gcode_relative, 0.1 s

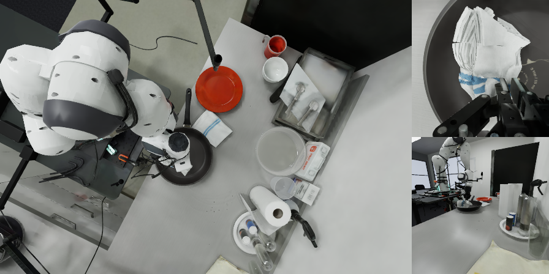R 357 2 86, -3 -26 -97, 0 97 -26, 12. Camera 454 127 1080, -2 3 -100, 89 46 0

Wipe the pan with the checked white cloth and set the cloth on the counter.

G91 G1 X0.6 Y6.5 Z-4.9 A0.0 B-0.2 C0.0 S0.4
